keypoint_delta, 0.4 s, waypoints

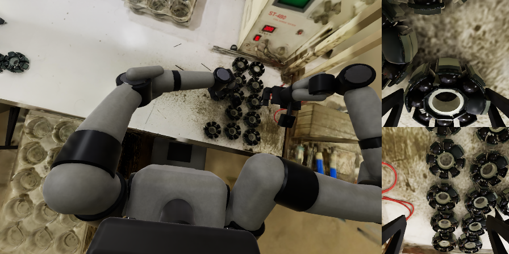R 374 567 180, 0 100 0, -99 0 13, 89. L 204 719 279, 0 100 0, -86 0 -51, 89. Base. Camera 742, 8 99 14, 100 -8 0

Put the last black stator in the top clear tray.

R499500499505500502496500502 L500500501535500518465500478 B500500500
